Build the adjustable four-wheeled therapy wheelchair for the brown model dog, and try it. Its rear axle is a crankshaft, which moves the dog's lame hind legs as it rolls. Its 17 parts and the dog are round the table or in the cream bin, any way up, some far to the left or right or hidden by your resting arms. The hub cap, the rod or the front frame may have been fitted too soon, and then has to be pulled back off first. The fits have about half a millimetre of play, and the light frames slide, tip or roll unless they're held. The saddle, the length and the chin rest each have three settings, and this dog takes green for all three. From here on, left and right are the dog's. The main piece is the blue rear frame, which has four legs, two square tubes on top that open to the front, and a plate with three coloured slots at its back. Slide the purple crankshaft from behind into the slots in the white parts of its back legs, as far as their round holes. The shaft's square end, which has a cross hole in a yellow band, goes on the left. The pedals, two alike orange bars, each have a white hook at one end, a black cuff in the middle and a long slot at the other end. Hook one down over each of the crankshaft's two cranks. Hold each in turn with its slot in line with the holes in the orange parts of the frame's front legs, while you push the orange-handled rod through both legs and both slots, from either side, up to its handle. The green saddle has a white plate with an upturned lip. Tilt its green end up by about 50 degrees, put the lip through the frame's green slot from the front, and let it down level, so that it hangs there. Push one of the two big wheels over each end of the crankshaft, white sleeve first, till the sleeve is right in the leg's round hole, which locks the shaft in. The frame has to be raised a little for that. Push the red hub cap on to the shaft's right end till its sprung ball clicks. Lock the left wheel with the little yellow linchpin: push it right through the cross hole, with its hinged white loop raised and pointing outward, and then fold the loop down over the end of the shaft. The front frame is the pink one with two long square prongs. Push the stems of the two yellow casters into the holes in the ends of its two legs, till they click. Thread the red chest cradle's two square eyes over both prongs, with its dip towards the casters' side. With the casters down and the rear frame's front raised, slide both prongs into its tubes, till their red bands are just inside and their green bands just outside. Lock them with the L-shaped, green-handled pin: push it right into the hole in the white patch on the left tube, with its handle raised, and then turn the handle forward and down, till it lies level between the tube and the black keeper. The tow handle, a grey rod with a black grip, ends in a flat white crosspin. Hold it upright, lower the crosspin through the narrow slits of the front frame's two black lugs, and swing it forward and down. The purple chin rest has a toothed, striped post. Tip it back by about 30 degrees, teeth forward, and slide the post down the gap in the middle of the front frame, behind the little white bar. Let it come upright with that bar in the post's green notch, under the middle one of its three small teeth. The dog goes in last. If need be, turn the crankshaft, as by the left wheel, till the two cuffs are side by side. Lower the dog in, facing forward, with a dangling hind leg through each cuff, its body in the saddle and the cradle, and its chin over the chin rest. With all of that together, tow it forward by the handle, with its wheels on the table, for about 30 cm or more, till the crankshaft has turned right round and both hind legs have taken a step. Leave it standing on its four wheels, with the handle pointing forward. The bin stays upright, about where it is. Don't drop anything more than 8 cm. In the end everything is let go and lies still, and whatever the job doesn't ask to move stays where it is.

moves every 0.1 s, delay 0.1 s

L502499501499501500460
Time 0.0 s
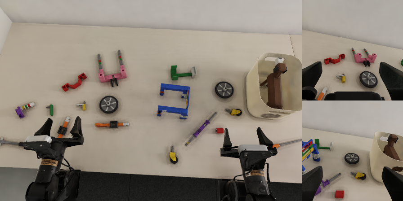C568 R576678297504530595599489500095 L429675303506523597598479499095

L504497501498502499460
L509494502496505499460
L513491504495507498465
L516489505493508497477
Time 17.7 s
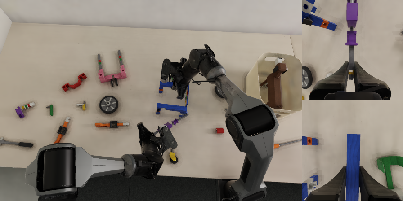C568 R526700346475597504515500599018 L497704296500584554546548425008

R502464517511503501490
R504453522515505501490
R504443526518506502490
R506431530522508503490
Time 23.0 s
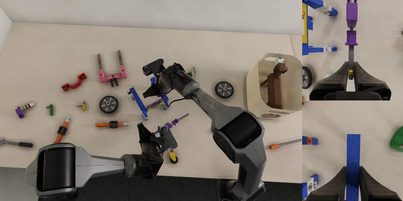C568 R510703341486597520587502548018 L497704296500584554546548425008

R501509498
R502509498
R502510498
R502510497
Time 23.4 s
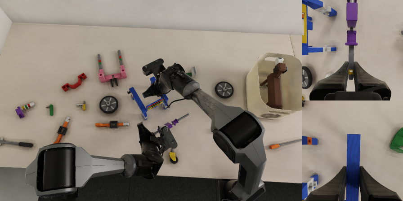C568 R510704341486597520587503548018 L497704296500584554546548425008

R502509497
R502509497
R502508497
R502508497
R502508498
R502507498
R500500500500500500490
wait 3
L498505505
L496509509501500500492
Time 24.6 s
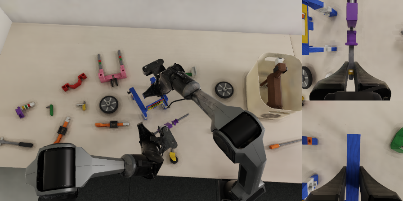C568 R510704341486597520587503548018 L497704296500584554546548425008

L491517516502500501492
L486523521502501502492
L484519523
L485512523
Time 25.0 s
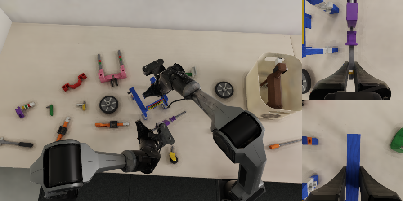C568 R510704341486597520587503548018 L494710302499584555546549426008

L489505518
L491502513
L494501507
L496500503
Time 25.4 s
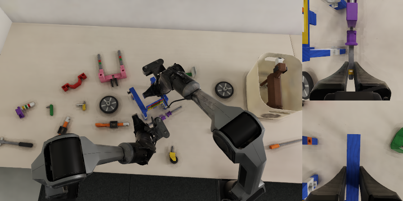C568 R510704341486597520587503548018 L492711307499584555546549426008

L497500501
L498500501
L498500501
L498500501
L498500500
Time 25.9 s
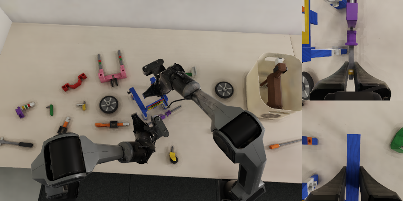C568 R510704341486597520587503548018 L491711307499583555546549426008

hold
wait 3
L498498502
L496498503
L495498505499499500492
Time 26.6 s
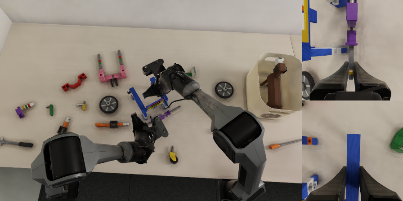C568 R510704341486597520587503548018 L490711307499583555545550426008

L494498505
L496498504
L496498502
L497498502
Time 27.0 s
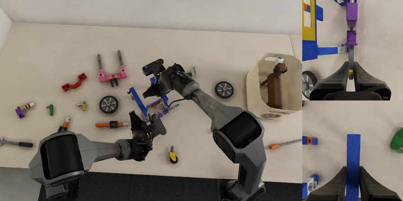C568 R510704341486597520587503548018 L489711309499584555545550426008

L498499501
hold
hold
hold
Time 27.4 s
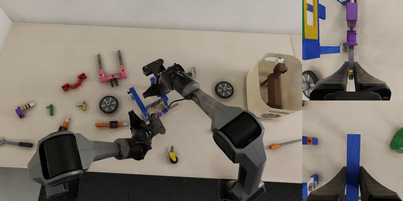C568 R510704341486597520587502548018 L488711310499584555545549426008

L499499501
L498500503499499500492
L496500504
L496500505498499500492
L497500505
L497500505
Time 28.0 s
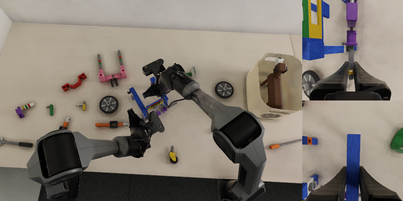C568 R510704341486597521587503548018 L487711311498584554545549425008

L496499506
L496499507499498499492
L495500507
L494500508
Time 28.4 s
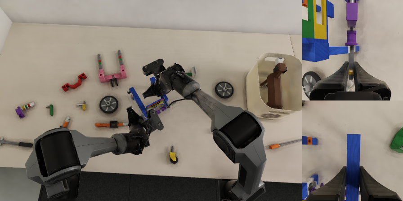C568 R510704341486597521587502548018 L487710313499585553544548424008

L494500508500497500492
L493500508500496500492
L493500508501496500492
R500501498 L493500507501496501492
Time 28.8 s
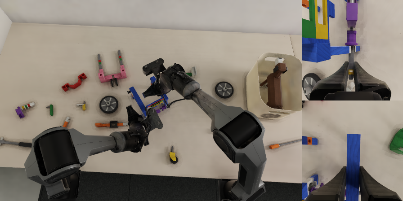C568 R510704342486597522587502549018 L487710314500585552544547423008

R500501497 L493500507501496501492
R500501497 L493500506501496501492
R500501498 L493500506501496501492
R501501498 L493500506501496501492
R501501498 L493500506501496501492
R501501498 L494500505501496501492
R501501498 L494500505501496501492
R501501498 L495500504501496501492
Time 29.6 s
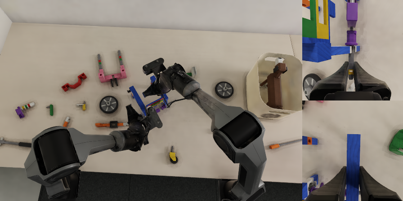C568 R510704343485596522588502548018 L486710315500585552545546424008

R501501498 L496500502
R501501498
R502501499 L503500497
R502501499 L503500497
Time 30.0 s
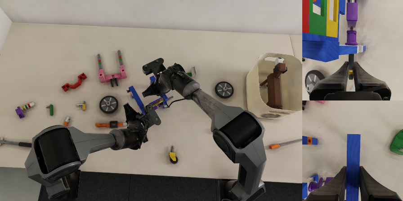C568 R509704342485596522588503548018 L484710316497585553548548426008

L503500497
L503501497
L503501498
L502500499
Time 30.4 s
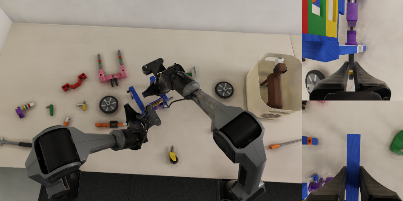C568 R509704342485596522587503548018 L484710316497585553547548426008

L502500499
L502500499
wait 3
L501500500499501499514
L501500500500501499509
L501500499500501499506
L502500499
